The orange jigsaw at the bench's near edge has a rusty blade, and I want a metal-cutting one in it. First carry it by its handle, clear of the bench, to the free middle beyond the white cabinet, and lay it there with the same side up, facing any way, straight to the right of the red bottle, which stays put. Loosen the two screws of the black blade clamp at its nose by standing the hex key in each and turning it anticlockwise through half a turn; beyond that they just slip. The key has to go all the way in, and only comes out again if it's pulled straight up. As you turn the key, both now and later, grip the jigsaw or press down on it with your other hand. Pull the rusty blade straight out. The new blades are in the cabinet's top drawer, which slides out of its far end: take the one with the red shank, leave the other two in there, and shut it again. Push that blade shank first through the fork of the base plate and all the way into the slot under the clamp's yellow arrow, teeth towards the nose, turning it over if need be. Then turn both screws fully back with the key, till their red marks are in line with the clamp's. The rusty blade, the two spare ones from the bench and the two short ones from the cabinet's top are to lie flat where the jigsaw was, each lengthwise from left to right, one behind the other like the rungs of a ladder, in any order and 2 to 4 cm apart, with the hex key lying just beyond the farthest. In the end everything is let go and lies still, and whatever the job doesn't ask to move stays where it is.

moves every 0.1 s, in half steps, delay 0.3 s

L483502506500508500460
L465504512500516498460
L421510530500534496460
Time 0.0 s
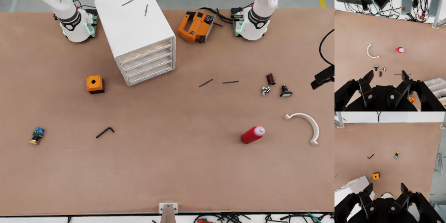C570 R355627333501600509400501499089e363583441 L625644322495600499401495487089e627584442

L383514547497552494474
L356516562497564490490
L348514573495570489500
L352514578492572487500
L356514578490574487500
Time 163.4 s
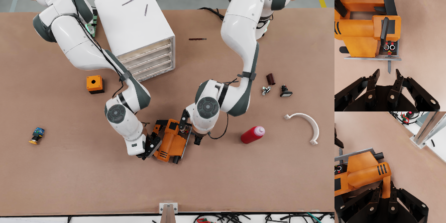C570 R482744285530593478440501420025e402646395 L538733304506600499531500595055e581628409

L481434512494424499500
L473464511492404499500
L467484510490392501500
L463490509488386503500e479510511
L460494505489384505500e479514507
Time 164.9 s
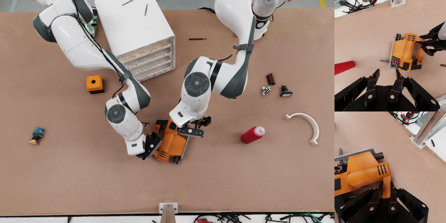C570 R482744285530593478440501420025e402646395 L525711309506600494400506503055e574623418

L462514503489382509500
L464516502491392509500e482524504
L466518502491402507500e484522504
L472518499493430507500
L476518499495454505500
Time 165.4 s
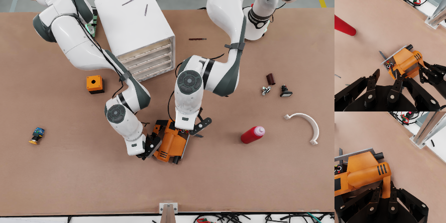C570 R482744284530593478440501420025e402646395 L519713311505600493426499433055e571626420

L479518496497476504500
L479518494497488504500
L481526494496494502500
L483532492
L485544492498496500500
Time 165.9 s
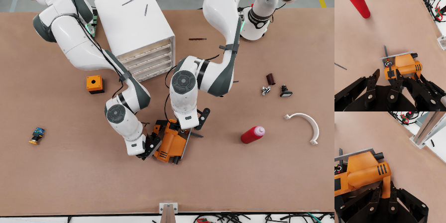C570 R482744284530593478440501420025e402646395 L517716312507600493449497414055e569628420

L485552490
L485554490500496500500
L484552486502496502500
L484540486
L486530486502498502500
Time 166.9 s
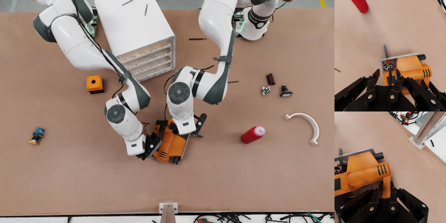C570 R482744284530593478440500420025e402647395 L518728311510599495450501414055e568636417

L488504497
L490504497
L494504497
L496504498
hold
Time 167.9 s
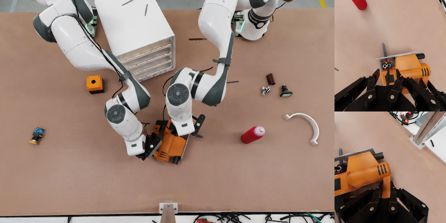C570 R482744284530593478440500420025e402647395 L516728310509600495451500413055e568638416

L500500498500500500460
L500500496500500500460
L500502496500500500461
L500502496500500500476
L500502496500500500485
L500504496500500502490
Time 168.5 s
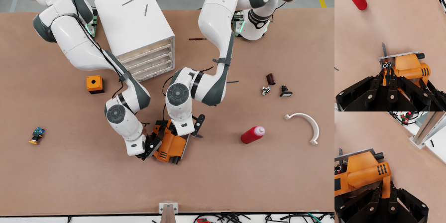C570 R482744284530593478440500420025e402647395 L516728310509600496451500413015e568638416

L500504496500500502490
L503506496503500508490
L507510495506500513490
L507512495508500515490
L509514495508504515490
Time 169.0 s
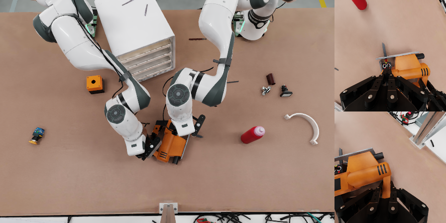C570 R482744284530593478440500420025e402647395 L516728310508600496451500413010e569638415

L508514497505526509490
L506514497503546506490
L504514500500580504490
L504514500498604502490
L504514500498622500490
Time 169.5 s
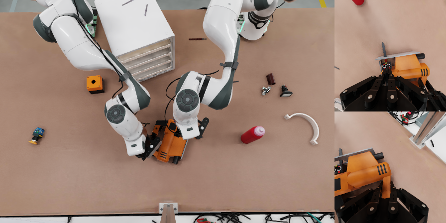C570 R482744284530593478440500420025e402647395 L517728309501600501446501416010e571638413

L504514500496628500490
L504514500496632500490
L504514498496632500490
L504514498494632503490
L502514498494634503490
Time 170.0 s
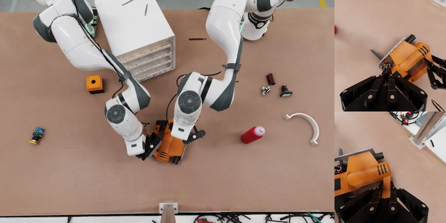C570 R482744284530593478440500420025e402647395 L517728310500600502404501472010e573637411

L502514498494634503490
L502514498494634503490e521472493
L500514496494634503490e523472493
L500514498494634503490
L498514498495634505490
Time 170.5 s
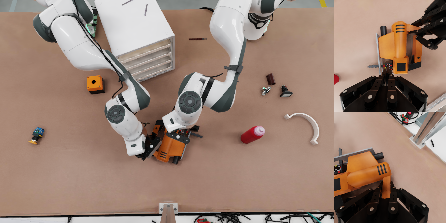C570 R482744284530593478440500420025e402647395 L518728309501600503415499552010e576635410

L498514498494634503490
L496514500494634503490
L496514500492634503490
L496514500494636503490
L494514501494636503490
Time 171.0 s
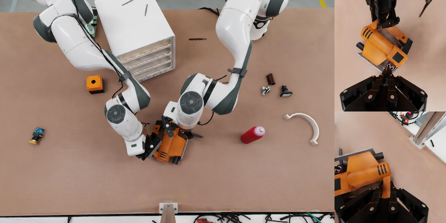C570 R482744284530593478440500420025e402647395 L519728308500600503481497598010e579634407

L494514501494630503490
L494514503494624501490
L494514503494606501490
L495514505494590501490
L495514505494570499490
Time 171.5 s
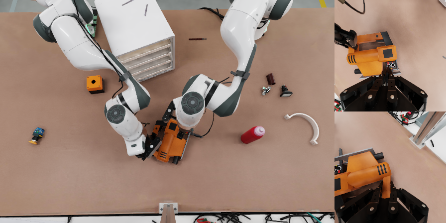C570 R482744284530593478440500420025e402647395 L519728308500600503559497581010e582633405

L497514504494556499490
L497514506494538499490e510486499
L497514506494528499490
L497512506494508499490
L499512506494496499490
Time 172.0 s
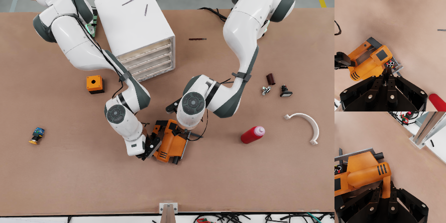C570 R482744284530593478440500420025e402647395 L518728307500600503584499554010e584633404

L499510506494484497490
L497508506494476497490
L499504506494480497490
L499502506494486497490
L499494506494488497490
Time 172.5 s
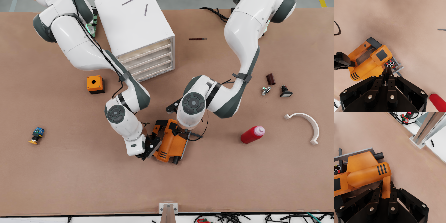C570 R482744284530593478440500420025e402647395 L518728307499600503580499559010e585633403

L499486506494488497490
L499474506494492497490
L499464506494496497490
L499460506494500499490
L499460506494502499490
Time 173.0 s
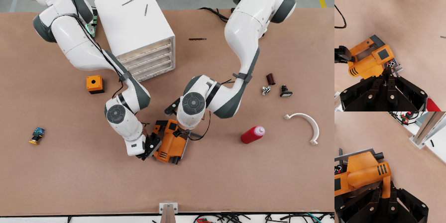C570 R482744284530593478440500420025e402647395 L519728307499600503574498568010e585633404

L499468506494502497490
L499480508496502497490
L500490514
L498496516
L498496516
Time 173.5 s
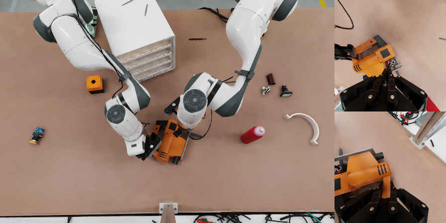C570 R482744284530593478440500420025e402647395 L518723306499600501572500569010e585631404

L498496516
L500496516
L501496512
L505496507
L504498502
L504500498
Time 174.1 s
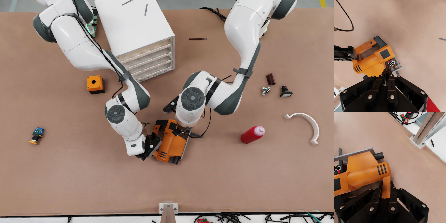C570 R482744284530593478440500420025e402647395 L518722308500600501573499568010e585630405

L502502498
L500502496
hold
hold
hold
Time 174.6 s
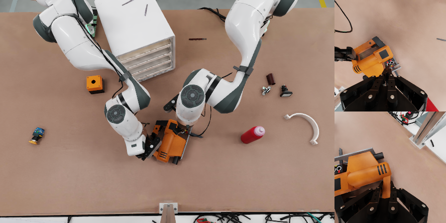C570 R482744284530593478440500420025e402647395 L518722308501600500573499568010e585628406

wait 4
L500500498500490500490
L500500498500478500490
L498500500500448500490
L498500502500422500490
L497502504500394500490
L493502511500376502490
L492502513500366502490
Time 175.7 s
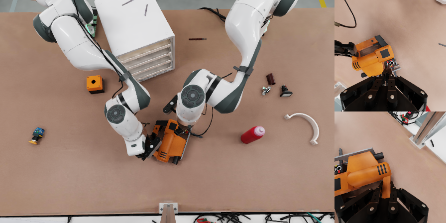C570 R482744284530593478440500420025e402647395 L519722308501600500557499582010e584628406

L492504515500362502490
L494504517500360502490
L496504517500360502490
L496504517502360504490
L496504517502360504490
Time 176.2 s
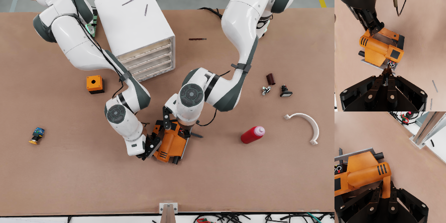C570 R482744284530593478440500420025e402647395 L519722309501600499475501597010e581628409

L496504517502360504490
L496506519502360502490
L494506519502360502490
L494508519502360502490e486498514
L494508519502368502490e487500512
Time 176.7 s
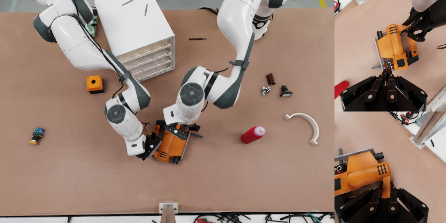C570 R482744284530593478440500420025e402647395 L519722310500600499407501538010e579627411

L494508519502376502490
L496506517502388502490
L496506515502396502490
L494506515502410502490
L494506515502420502490
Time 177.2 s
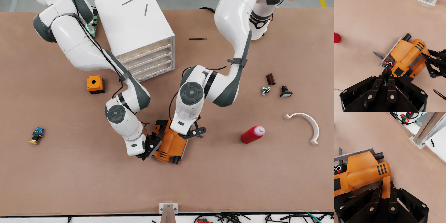C570 R482744284530593478440500420025e402647395 L519722311501600499411500454010e577627413

L494508515502442502490
L494506515502458502490
L492506513502476502490
L491504511502486502490
L491504509502492502490
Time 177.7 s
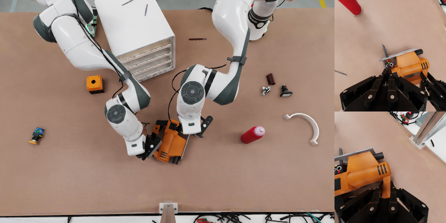C570 R482744284530593478440500420025e402647395 L519723312501600499442500418010e575627415

L491504509
L491504509
L491504509
L493504509
L495504509
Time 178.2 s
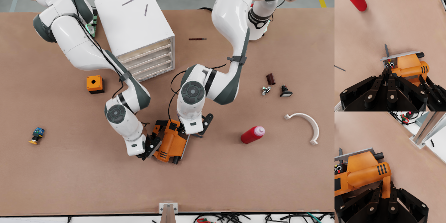C570 R482744284530593478440500420025e402647395 L519723312500600499447499415010e575627415

L499502506
hold
hold
hold
hold
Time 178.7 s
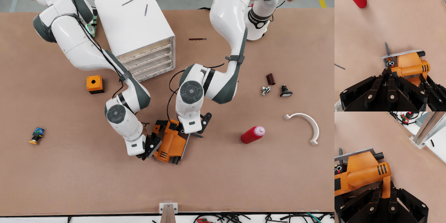C570 R482744284530593478440500420025e402647395 L518723313500600500448500415010e574627416

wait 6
L498500500
hold
L498504500
L498506500
L498510500
L498514500
L498516500
L498518498
L496518498
L496516497
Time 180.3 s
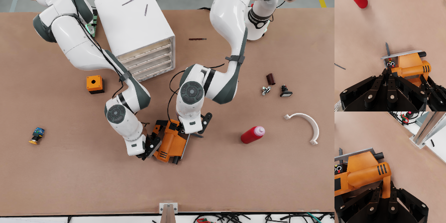C570 R482744284530593478440501420025e402647395 L519724314501600500448501414010e574627416

L496514497
L496514497
L496514497
L496514497
L496514497
L498512496
L498508496
hold
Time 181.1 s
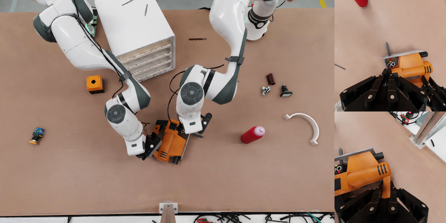C570 R482744284530593478440501420025e402647395 L519726314501600500448501414010e573628416

L498496496
L500494496
L500494498
L500494498
L500494498
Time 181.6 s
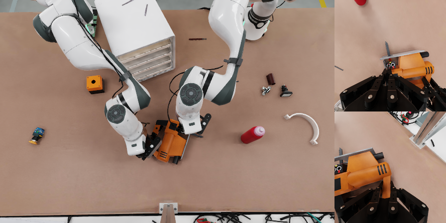C570 R482744284530593478440501420025e402647395 L519727314501600500448500415010e573628416

L500494498
L500494498
L498494498
L500498498
L500502498
L500508498
L502514496
L502514496
L502514496
L502514496
L502512496
L502512496
L502512498500522500490
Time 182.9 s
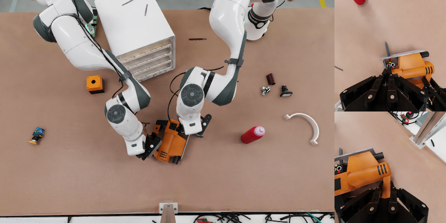C570 R482744284530593478440501420025e402647395 L519728314500600500448500415010e574628415

L502512498500544500490
L502512498500580500490
L502510500498606498490
L504510500498622498490
L504512500498630498490
L504512498496632498490
L504512498496634498490
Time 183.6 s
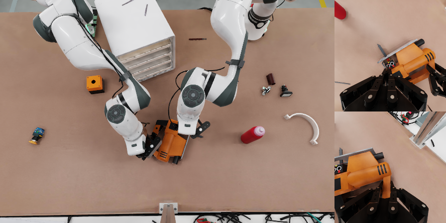C570 R482744284530593478440501420025e402647395 L519728314499600501413500451010e575628414

L502512498496634498490
L502512498496634498490
L502512498496634500490
L502512498496634500490e530490482
L502512500496634500490
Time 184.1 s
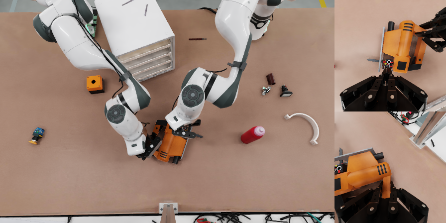C570 R482744284530593478440501420025e402647395 L520728314500600502407499536010e579626412

L502512500498634500490
L502512500498634498490
L502512500496634498490
L502512500496634498490
L502512500496634498490
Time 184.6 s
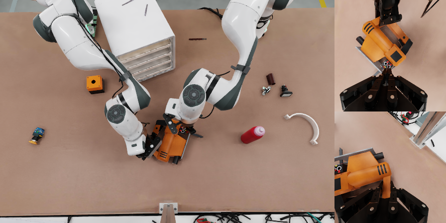C570 R482744284530593478440500420025e402647395 L520728313499600502470498595010e583625409

L504512500496630498490
L504510498496624498490
L504510498496602498490
L504512498496582498490
L504512498496560497490
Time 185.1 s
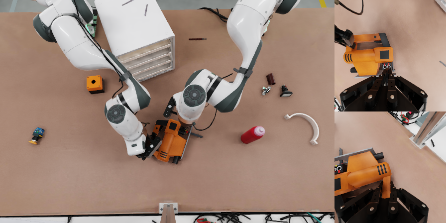C570 R482744284530593478440500420025e402647395 L520728313499600502554499584010e587625406

L504510498496546497490
L504510498496530497490
L503512496496518497490
L503510496496498497490
L504508498496484497490
